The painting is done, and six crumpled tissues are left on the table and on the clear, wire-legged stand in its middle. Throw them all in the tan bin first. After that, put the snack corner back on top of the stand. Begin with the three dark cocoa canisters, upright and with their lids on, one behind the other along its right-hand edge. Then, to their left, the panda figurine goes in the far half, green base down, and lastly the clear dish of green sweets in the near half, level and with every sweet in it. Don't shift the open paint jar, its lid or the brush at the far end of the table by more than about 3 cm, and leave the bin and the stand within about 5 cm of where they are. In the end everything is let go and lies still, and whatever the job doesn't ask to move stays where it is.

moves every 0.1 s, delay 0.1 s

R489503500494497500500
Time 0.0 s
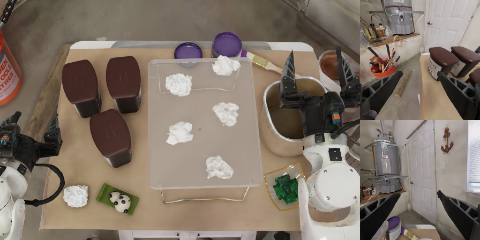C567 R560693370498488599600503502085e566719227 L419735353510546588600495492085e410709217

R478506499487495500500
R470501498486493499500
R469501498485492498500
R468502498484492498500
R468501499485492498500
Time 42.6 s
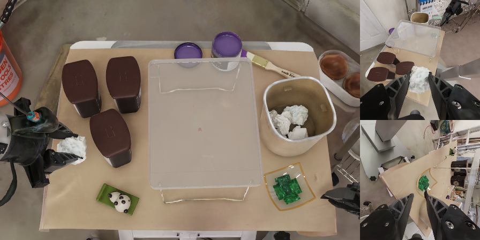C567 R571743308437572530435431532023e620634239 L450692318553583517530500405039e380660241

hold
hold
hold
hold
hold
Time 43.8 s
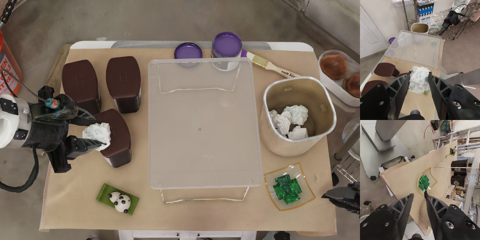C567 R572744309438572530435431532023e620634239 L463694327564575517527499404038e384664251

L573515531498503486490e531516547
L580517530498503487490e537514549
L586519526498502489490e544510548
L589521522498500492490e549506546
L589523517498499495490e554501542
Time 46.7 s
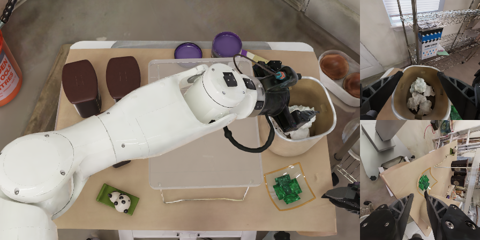C567 R572744309438572530435431532023e620634239 L560714354578556527532500405085e443664297

L497499503500498500500e498499500
L489497511500494499500e493497500
L478495521500490499500e485493500
L465494531499485499500e479490499
L453492538499480498500e473487498
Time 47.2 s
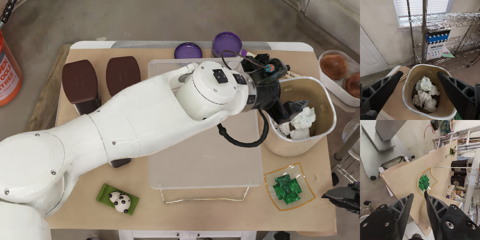C567 R572744309438572530435431532023e620634239 L553713361576555536544498410085e439662297

L440493541498476498500e469485496
L428495540496473499500e466483494
L417498537495470500500e464482491
L407501530494468501500e463482488
L401506519491467502500e463483485
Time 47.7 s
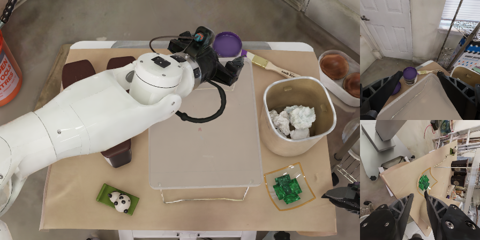C567 R572744309438572530435431532023e620634239 L515710381550557565582491444085e422654293

L399509507490467502500e464484482
L401512495489468502500e466485480
L407516482487470503500e469487480
L418515473486473503500e473489480
L432514469487477502500e477492481
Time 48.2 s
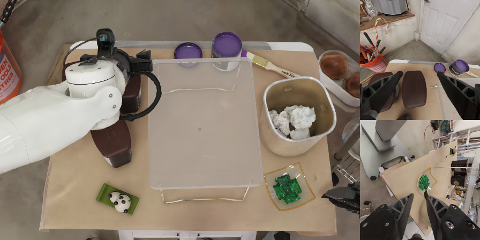C567 R572744309438572530435431532023e620634239 L463717378506573568599488504085e405646283

L446512470489481502500e482494484
L462509474492486501500e487496488
L480505484495492501500e492497492
L493502493498498501500e497499497
hold
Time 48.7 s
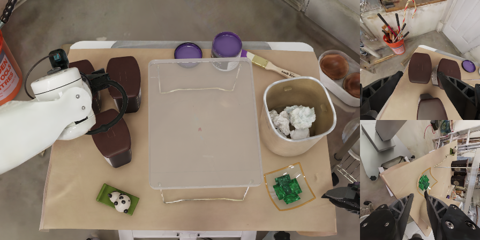C567 R572744309438572530435431532023e620634239 L442721365488583555595493532085e398644276

hold
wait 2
L499511503
L499522506
L497530507
L497529508
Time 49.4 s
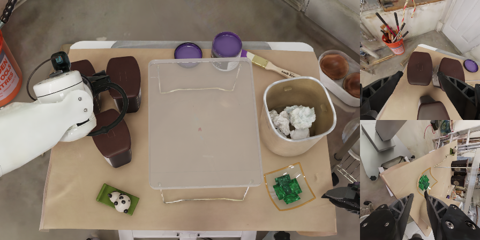C567 R572744309438572530435431532023e620634239 L442727366488582556595493531085e399646277

L495524513
L494519517
L493511518
L493506517
L496503510500500500460
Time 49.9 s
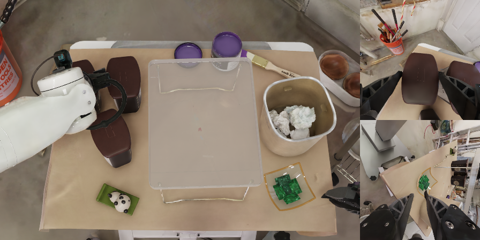C567 R572744309438572530435431532023e620634239 L440736374488583555595493531085e403650282

L498501503500500500460
L500501500500500500460
L500501500500499500460
L500502500500499500460
L500481500500504500490
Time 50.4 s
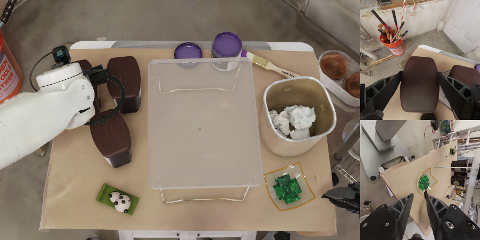C567 R572744309438572530435431532023e620634239 L439736376488582555595493531078e404649282

L500460499499508500490
L500441504501512499490
L503437505502516499490
L501437504503516499490
L502437503502516499490
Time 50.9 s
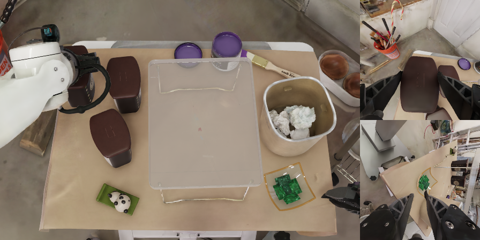C567 R572744309438572530435431532023e620634239 L439715375500584555599493510078e399641276

L501440503502515500490
L500442505503514500490
L499465505502507499490
L498485505
L500498501
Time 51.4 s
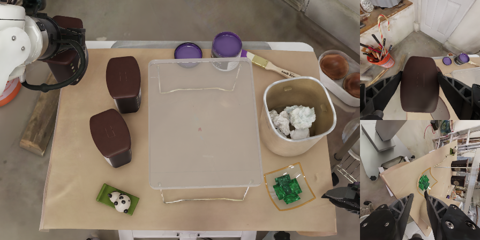C567 R572744309438572530435431532023e620634239 L440692375513583554599493488078e396634271

L500498501
L500498501
L500498501
L500498501
L500498501
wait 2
L513499499500506500490
L527500498500513500490
L535501496500516500490
L534503496500516501490
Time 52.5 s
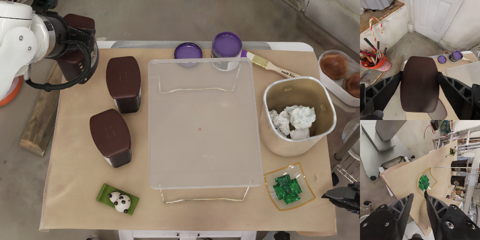C567 R572744309438572530435431532023e620634239 L447691375520582553597493476078e397634272

L534503496500516500490e513491510
L535503496499516500490e515489511
L531502497500515502490
L533502497500515501490
L534503496499516500490
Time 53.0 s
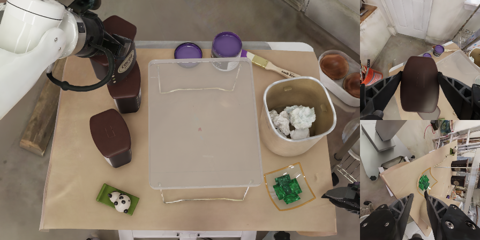C567 R572744309438572530435431532023e620634239 L465692374534582545585493448078e404631278

L534503497499516500490e523489513
L533503497500515500490e525487512
L530502498500515502490
L531502498500516501490
L533503498500516500490
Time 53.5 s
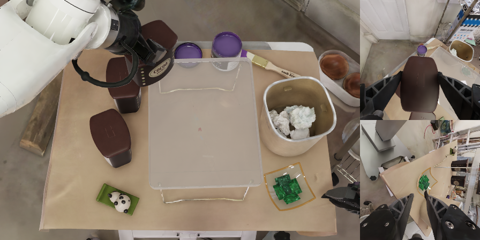C567 R572744309438572530435431532023e620634239 L484692372547582532565493424078e415627285

L532505497499515501490
L532504498500515501490
L532503498500515500490
L532504498500515501490
L532504498500515501490
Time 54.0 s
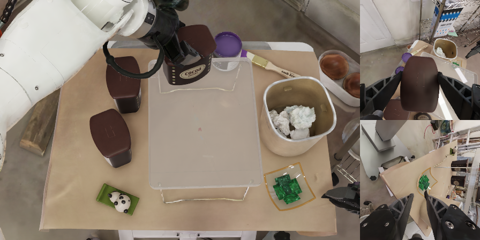C567 R572744309438572530435431532023e620634239 L503692371554582517539493408078e431628292

L533504498500515500490
L530504500500514500490
L525503500500512501490
L518503501500508501490
L511509502500504500490
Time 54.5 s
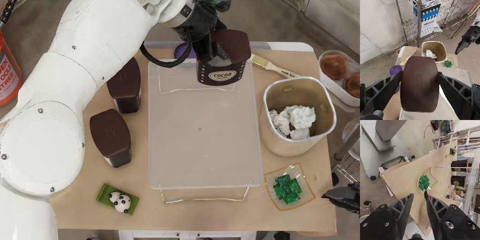C567 R572744309438572530435431532023e620634239 L519693369556583502513493401078e451634297

L505514502500502500490
L503515500500502501490
L503512499
L502509499499501500490
L501508500e507507500
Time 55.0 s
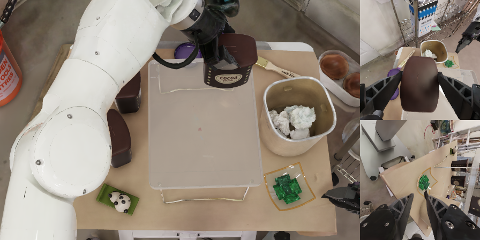C567 R572744309438572530435431532023e620634239 L522697370556583499509493401078e458640297

L500510500
L498510500
L499510499
L500507499
L500504499
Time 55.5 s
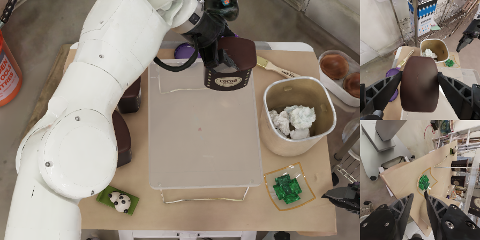C567 R572744309438572530435431532023e620634239 L522701370557582499508493401078e459642298

L500503500
L500502500
L500502499
L500502499
L499502499
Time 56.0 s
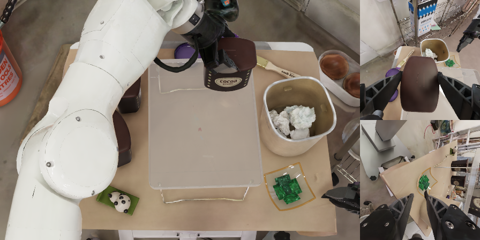C567 R572744309438572530435431532023e620634239 L522701370557582499508493401078e459642298

L499502499
hold
hold
hold
hold
L500501500500500501514
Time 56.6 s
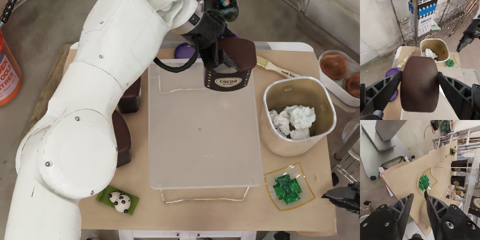C567 R572744309438572530435431532023e620634239 L522701370557582499508493401078e459642298

L500501500500500501508
L500501500500500500506
hold
hold
hold
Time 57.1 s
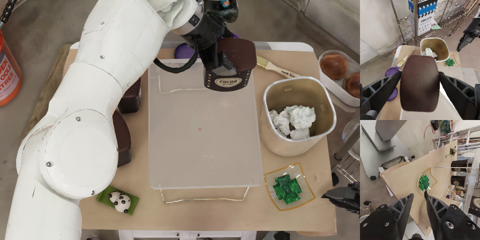C567 R572744309438572530435431532023e620634239 L522702370556583499509493401085e458641298

L496482501
L491466502500499500500
L483469503499492501500
L480483501497487502500
L474494495496485502500
L472498495496484502500
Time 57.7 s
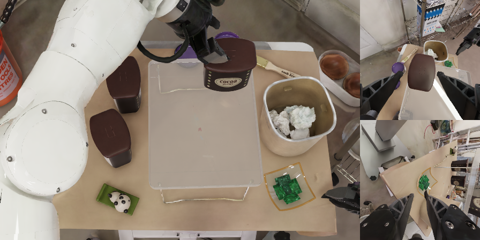C567 R572744309438572530435431532023e620634239 L514691371554584505523490403085e449632296

L469499494495485501500
L471499495496484501500
L470500496496483502500
L472500495495484501500
L472502496496484501500e478489489
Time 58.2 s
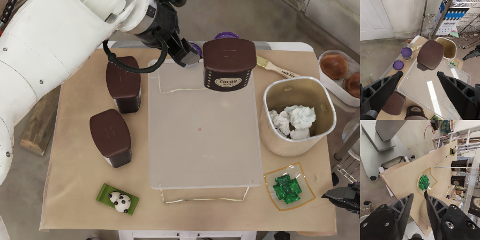C567 R572744309438572530435431532023e620634239 L498692369549586515553484417085e430626291

L473504497496484501500e482487488
L472509496496484502500
L472512497496483501500
L476514496495483501500
L477516497495484501500e494491493
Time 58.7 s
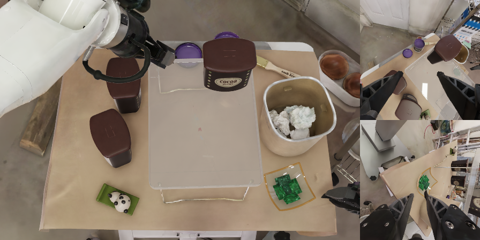C567 R572744309438572530435431532023e620634239 L484695368542588523577479440085e420623286

L479519497496484500500e497490494
L476522499496483502500
L479525497495483501500
L481526498496483500500
L482529496496483500500
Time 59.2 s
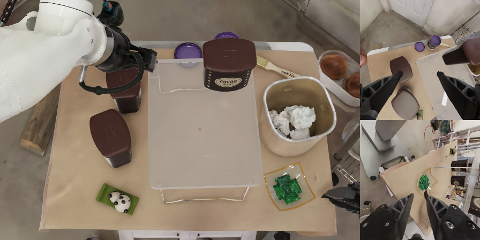C567 R572744309438572530435431532023e620634239 L474705368534589529592475469085e417621284

L483529496495483500500
L490518496497491500500
L491516498498493500500
L490517499497490500500
L489518497497490500500
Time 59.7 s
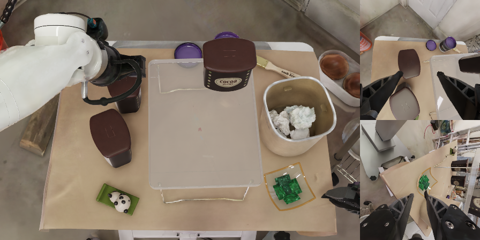C567 R572744309438572530435431532023e620634239 L467715367528591532596473492085e415624284

L493512498498494500500
L494511498498495500500
L494509499499494500500e492512500
L494509499499495500500e490514500
L499507498499496499500
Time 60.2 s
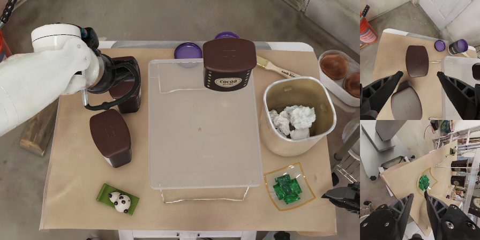C567 R572744309438572530435431532023e620634239 L463721366524592532596473505085e414627284

L498506499499496500500
L497507499499497500500
L496507499499497500500e493512500
L497504499e493511499
hold
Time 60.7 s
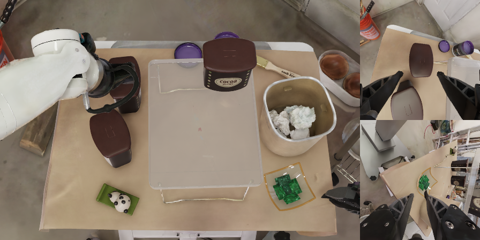C567 R572744309438572530435431532023e620634239 L462724366522592532596473512085e412631284

hold
hold
hold
L502512503
L504522507
L506527508499501499500
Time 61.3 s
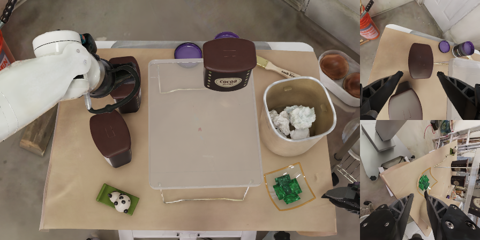C567 R572744309438572530435431532023e620634239 L463727367522592533595473512085e412634285

L505526510e508524510
L503522514e510525510
L504517519
L503508521
L500504519
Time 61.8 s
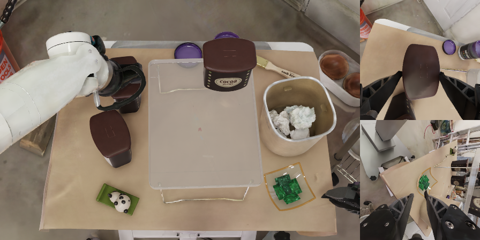C567 R572744309438572530435431532023e620634239 L465738374524592531595472511085e418643291

L500500512500500500460
L500500504500500500460
L500500501500500500460e498504499
L500500501500500500460
L500500500500500499460
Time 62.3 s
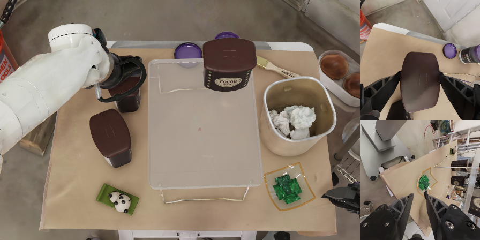C567 R572744309438572530435431532023e620634239 L465739377523592531595472511082e421645292

L500479500500504499490
L500459500500508500490
L501441505502512500490
L503438504502516499490
L501437504502516499490
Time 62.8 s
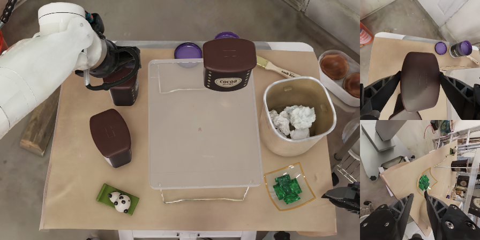C567 R572744309438572530435431532023e620634239 L465723376528593526596472497082e420638291

L500437505501516499490
L500440505501515499490
L498444506502513500490
L488465505502507504490e535465496
L485479505502502504490e517483496
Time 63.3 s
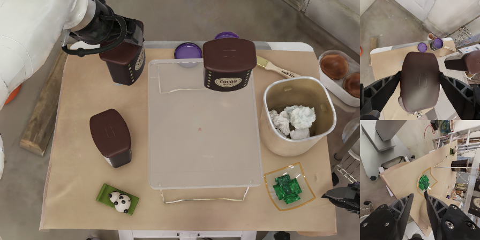C567 R572744309438572530435431532023e620634239 L468698376538591517590468471082e429623290

L491493504502500503490
hold
hold
hold
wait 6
L509499490500506500490
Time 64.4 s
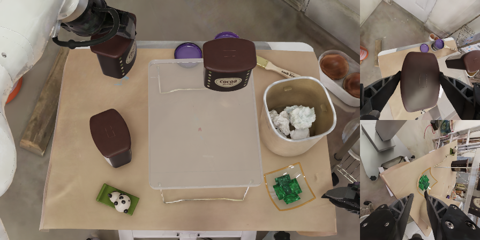C567 R572744309438572530435431532023e620634239 L465694377535592518591472470082e433619289

L518500481500511500490
L525499475499514499490
L524500474499515499490e510485494
L524500475500514499490e514484493
L519502474500514502490
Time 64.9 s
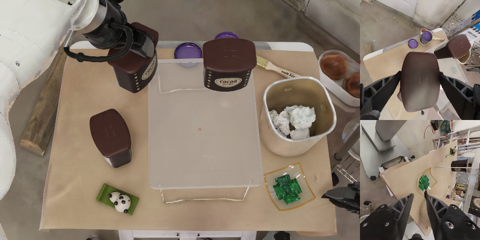C567 R572744309438572530435431532023e620634239 L476694367539591510582471450082e435614287

L521502474500514501490
L525501474500515500490
L525500473499515500490
L525500474499515500490e517490495
L524500474500515500490e519489494
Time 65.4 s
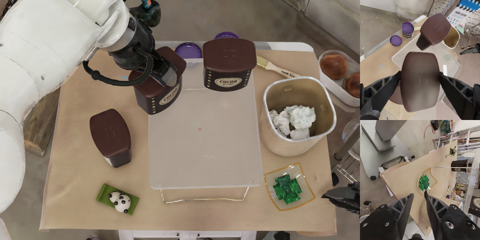C567 R572744309438572530435431532023e620634239 L488695354540592500566472430082e439609285

L520501475500514501490
L521501474499514500490
L524501474499514500490
L524501474500515500490
L524500474500515500490
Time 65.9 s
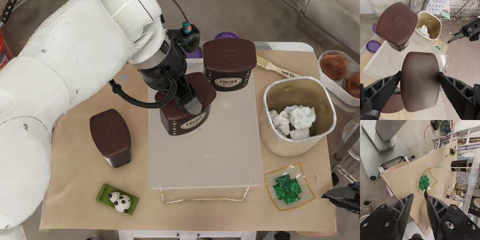C567 R572744309438572530435431532023e620634239 L500695342538592489545472415082e447606283

L524500473499514500490
L524501474499515500490
L524501474500515500490
L524501474500514500490
L522500475499514500490
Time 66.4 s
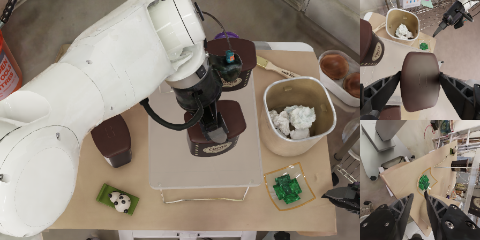C567 R572744309438572530435431532023e620634239 L513696329533592480520472406082e454605282

L519500478499512500490
L515500485500509499490
L509506491500505500490
L505511494500503500490
L503513495
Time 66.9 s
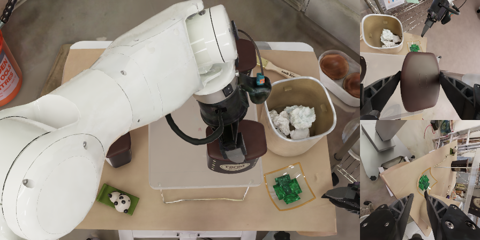C567 R572744309438572530435431532023e620634239 L521697322530592475504472404082e459605281

L502511496
L502508497499501500490
L501508497
L500508499
L500508499
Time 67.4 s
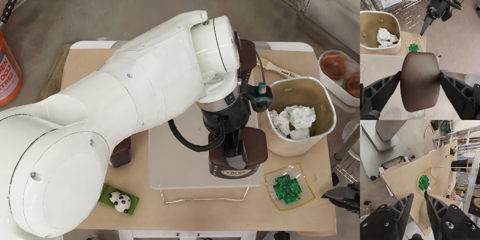C567 R572744309438572530435431532023e620634239 L522701321530592474502472404082e460607283

L499509499
L499506499
L499503499
hold
hold
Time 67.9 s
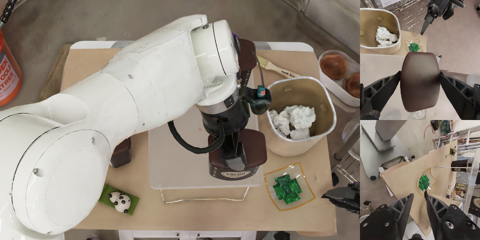C567 R572744309438572530435431532023e620634239 L522704320530592474502472404082e460608284

L499501499499500501514
hold
hold
hold
hold
